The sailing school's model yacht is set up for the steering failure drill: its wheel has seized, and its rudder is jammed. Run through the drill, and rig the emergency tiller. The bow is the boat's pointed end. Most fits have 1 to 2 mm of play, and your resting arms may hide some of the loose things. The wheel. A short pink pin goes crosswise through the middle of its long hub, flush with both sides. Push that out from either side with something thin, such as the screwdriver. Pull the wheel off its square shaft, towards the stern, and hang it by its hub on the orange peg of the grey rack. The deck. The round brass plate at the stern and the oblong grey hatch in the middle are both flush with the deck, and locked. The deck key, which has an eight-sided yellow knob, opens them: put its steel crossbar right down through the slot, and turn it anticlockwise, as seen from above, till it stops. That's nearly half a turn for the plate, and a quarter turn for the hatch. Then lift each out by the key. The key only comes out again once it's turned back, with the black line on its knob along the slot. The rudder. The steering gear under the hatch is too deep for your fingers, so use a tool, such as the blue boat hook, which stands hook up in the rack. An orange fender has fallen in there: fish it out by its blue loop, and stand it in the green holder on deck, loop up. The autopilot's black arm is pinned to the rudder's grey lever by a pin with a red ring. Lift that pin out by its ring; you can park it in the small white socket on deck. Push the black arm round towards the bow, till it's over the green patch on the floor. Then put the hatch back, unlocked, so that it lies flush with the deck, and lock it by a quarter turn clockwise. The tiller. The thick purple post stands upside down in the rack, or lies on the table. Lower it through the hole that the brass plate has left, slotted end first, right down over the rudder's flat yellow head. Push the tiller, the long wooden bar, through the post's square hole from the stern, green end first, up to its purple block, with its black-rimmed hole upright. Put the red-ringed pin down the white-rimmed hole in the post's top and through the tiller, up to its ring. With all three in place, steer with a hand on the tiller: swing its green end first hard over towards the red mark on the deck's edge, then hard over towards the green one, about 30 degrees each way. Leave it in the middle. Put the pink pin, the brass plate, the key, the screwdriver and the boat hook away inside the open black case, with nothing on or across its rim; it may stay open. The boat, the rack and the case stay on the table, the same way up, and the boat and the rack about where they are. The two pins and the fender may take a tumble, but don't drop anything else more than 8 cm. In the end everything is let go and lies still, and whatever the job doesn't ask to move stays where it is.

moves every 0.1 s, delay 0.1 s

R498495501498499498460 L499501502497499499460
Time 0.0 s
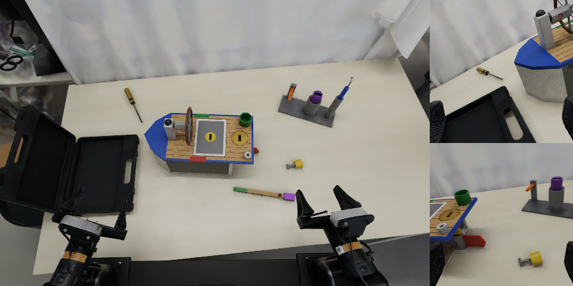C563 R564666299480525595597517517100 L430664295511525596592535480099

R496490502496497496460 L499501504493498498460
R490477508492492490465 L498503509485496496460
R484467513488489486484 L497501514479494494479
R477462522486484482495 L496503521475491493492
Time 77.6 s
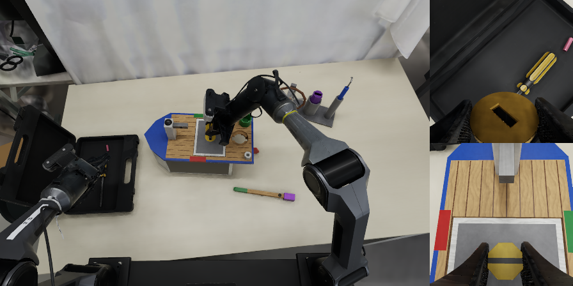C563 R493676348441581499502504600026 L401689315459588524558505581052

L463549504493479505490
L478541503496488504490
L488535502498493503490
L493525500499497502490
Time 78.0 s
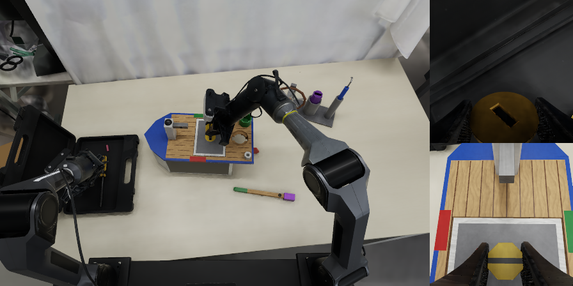C563 R493676348441581498502504600026 L391705316453588507540515590052

L495518499
L496510497
L496505495
L496503493498499502490
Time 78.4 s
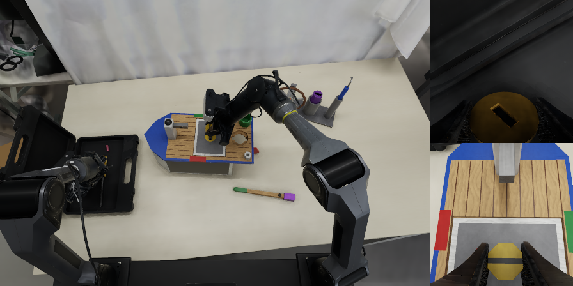C563 R493676348441581498502504600026 L390711317453588508539513591052

L496502493498499502490
L496502493498499502490
L496503492497499502490
L496502493497499502490
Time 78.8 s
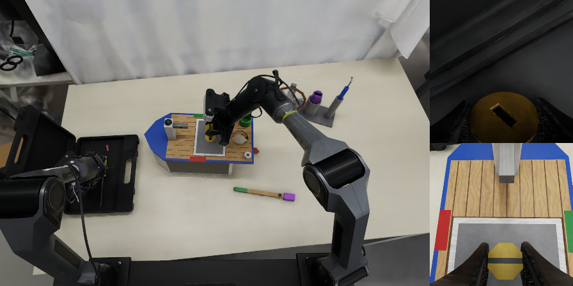C563 R493676348441581498502504600026 L390711317452588508539513591052

L497501495
L497500495
L498500496
L499500498
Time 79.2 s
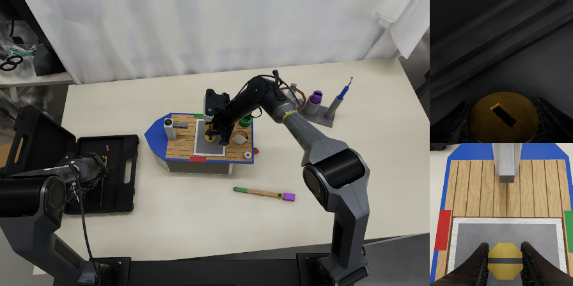C563 R493676348441581498502504600026 L390711316452587506539515591052

hold
hold
hold
R499501500 L500500500501500500514
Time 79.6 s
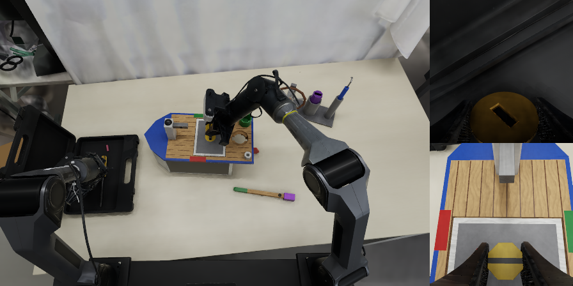C563 R493676348441581498502504600026 L389711316451587505539516591052

L500500500501500500514
R499503499500500499490 L500495501501500500512
R498505499500500498490 L501489501
R498505499 L501477501
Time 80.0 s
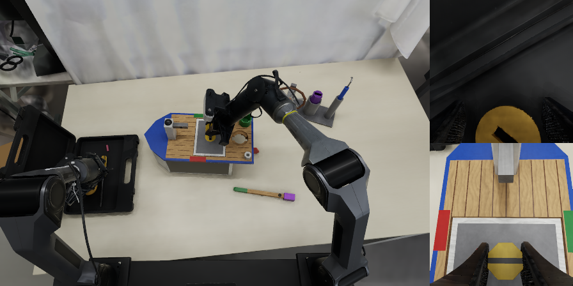C563 R493676348441581499503503600026 L389711315451587505538516591065

R499505499 L501467502
R500505499 L501469503
R500505499 L501474505
R500505499 L501484505
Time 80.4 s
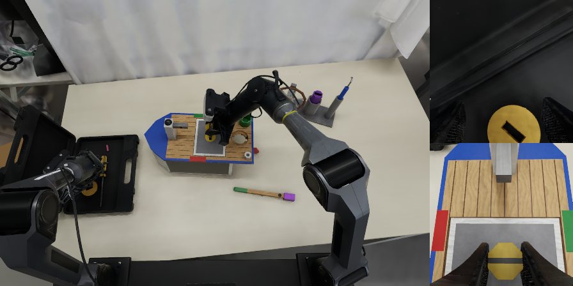C563 R493676348441581499503503600026 L389703314450587504538517591065

R500505499 L501490506
R500504499 L501493506
R499504499 L501494507
R499503499 L501494507
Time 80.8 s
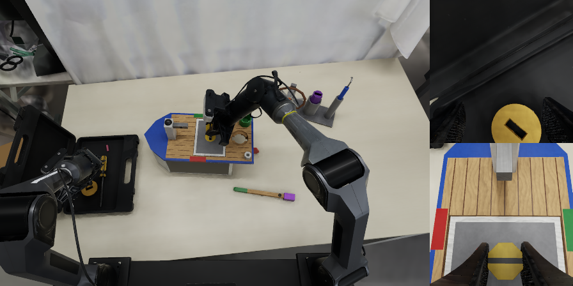C563 R493677348442582499503503600026 L389702314450587504538518591065

R500502500 L501494507
R500502500 L501495506
R500503500 L500497504
R500505500 L500499502
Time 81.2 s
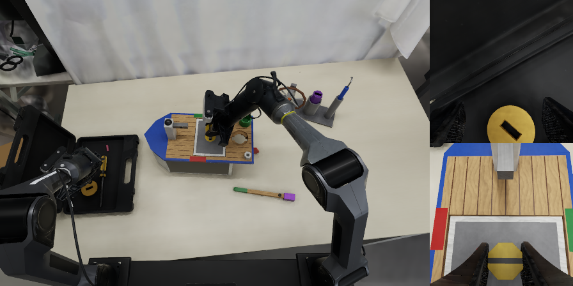C563 R493677348443582499503503600026 L389700316451587506538516591065

R500506500
R500507500
R500508500
R499507500
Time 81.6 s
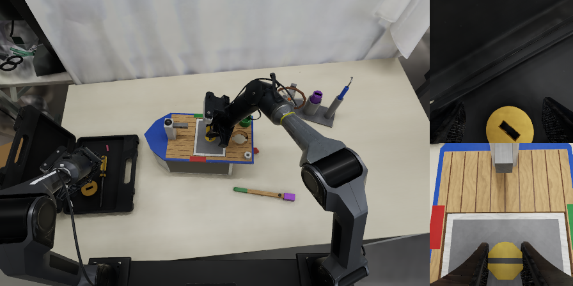C563 R493679348443582499504504600026 L389700316451587506538516591065

R499505500
R498502500
hold
hold
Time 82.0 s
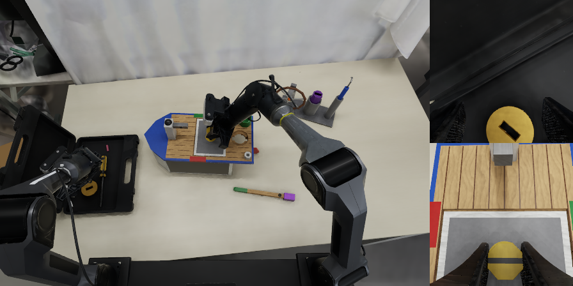C563 R493681348444583499504503600026 L389700316451587506538516591065

hold
hold
hold
hold
hold
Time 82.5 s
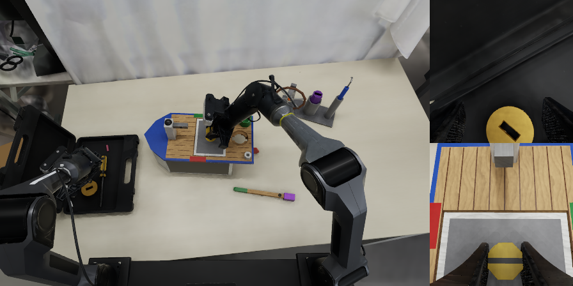C563 R493681348443582499503503600026 L389700316451587506538516591065

hold
hold
R500500500500500500517
R501500500500500500517
R500500500500500500514
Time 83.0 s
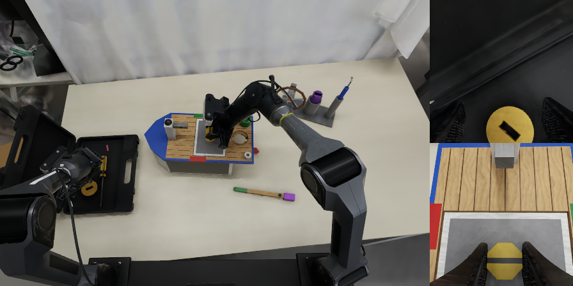C563 R493681348443582499503503600034 L389700316451587506538516591065

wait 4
R501496500
R501493500
R500487500500502500500
R500481500500503500500
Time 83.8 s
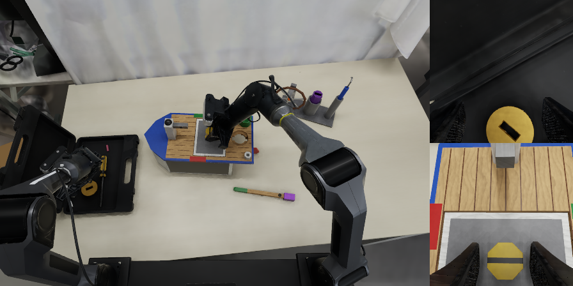C563 R493681348443582499503503600041 L389700316451587506538516591065

R500479501501515500500
R501480501502525500500
R501486503504539501500
R502492505504549501500
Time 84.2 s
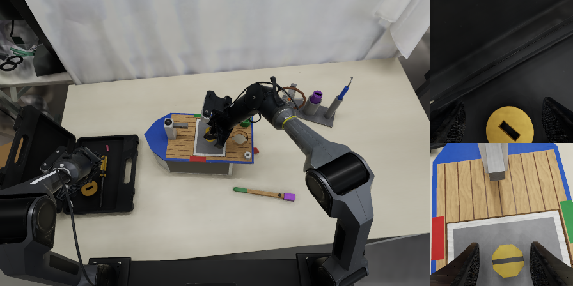C563 R492677348443582509521504598041 L389700316451587506538515591065

R503495506505553502500
R504494507505549501500
R503492507505536502500
R503492506505533502500
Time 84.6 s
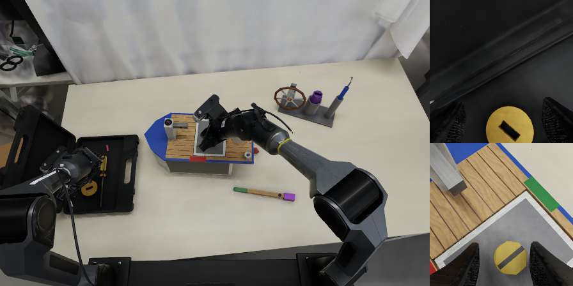C563 R492678348458582539569501572041 L389700316451587506538515591065

R502491505505524502500
R504491506505533503500
R503491504505539502500
R504492504505549502500
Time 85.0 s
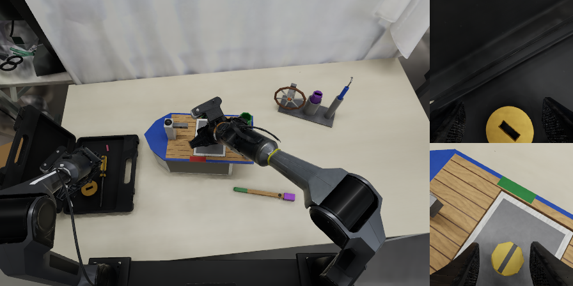C563 R493677349473580553589500546041 L389700316451587506538515591065

R505493505505543501500
R507494505505535501500
R506494504504521500500
R505494505503512500500
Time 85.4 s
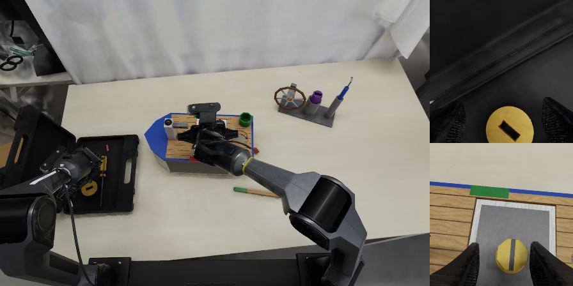C563 R493677350497579562600501504041 L389700316451587506538515591065

R503494504503505499500
R502494504503502499500
R503494504503502499500
R502494504
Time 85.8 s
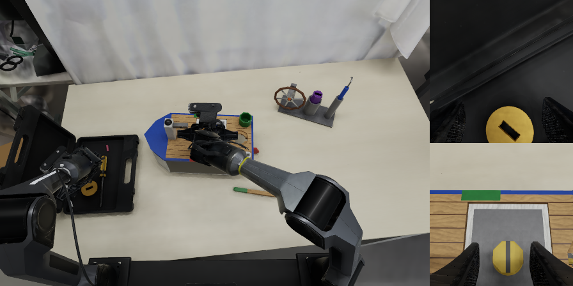C563 R494677350501578563600501497041 L389700316451587506538515591065

R501495503
R501497502
hold
hold
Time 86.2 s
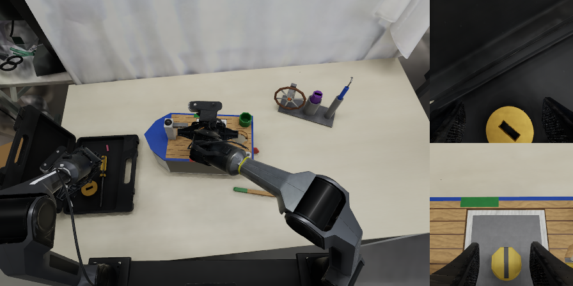C563 R494675351502577564600501496041 L389700316451587506538515591065

hold
R501502500498500500500
R502505501496500499500
R502511500492500498500
R501517498488500498500
R503518498488501498500
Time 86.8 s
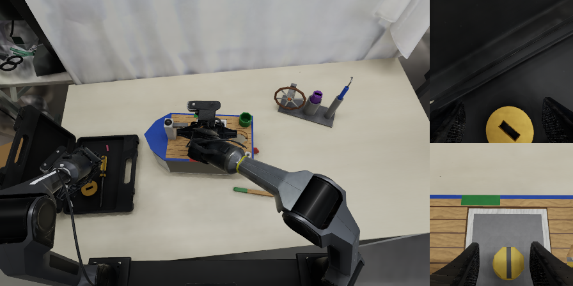C563 R493677351503579561600499496041 L389700316451587506538515591065

R503515498489501499500
R503509498493500500500
R502505499496500500500
R502502500
